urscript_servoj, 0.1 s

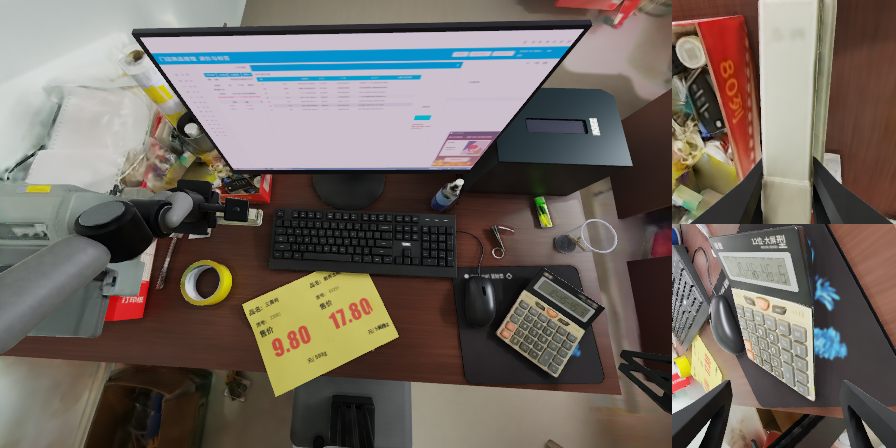R joints -34 98 -76 -77 104 36 -58, 186 -479 92, 43 58 -69, -42 -55 -72, 70. L joints -55 67 -71 -95 -5 15 -45, 451 337 98, 21 -2 -98, -98 4 -21, 26. Camera 280 48 650, 27 4 -96, 4 -100 -3
servoj([-0.5914, 1.7117, -1.3232, -1.3365, 1.8180, 0.6369, -1.0066]) # right
rq_move(58) # right
servoj([-0.9531, 1.1750, -1.2333, -1.6543, -0.0821, 0.2576, -0.7920]) # left
rq_move(181) # left

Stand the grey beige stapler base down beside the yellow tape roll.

rq_move(56) # right
servoj([-0.9572, 1.1812, -1.2389, -1.6592, -0.0741, 0.2726, -0.7969]) # left
rq_move(255) # left
